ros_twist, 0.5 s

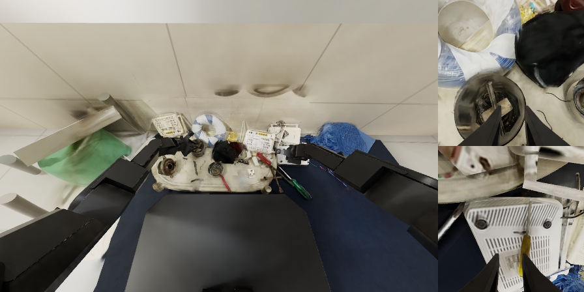R 547 -397 70, 32 -12 -94, 92 -21 34, 22. L 586 166 129, 42 -60 -69, -81 -58 2, 23. Base. Camera 219 23 749, 51 1 -86, 0 -100 0

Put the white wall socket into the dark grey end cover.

right_twist: {linear: {x: -0.089, y: 0.240, z: 0.016}, angular: {x: 0.09, y: 0.42, z: 0.29}}
right_gripper: {position: 0.050}
left_twist: {linear: {x: -0.052, y: 0.001, z: -0.014}, angular: {x: 0.40, y: 0.09, z: -1.04}}
left_gripper: {position: 0.032}
cmd_vel: {linear: {x: 0.000, y: 0.000}, angular: {z: 0.000}}
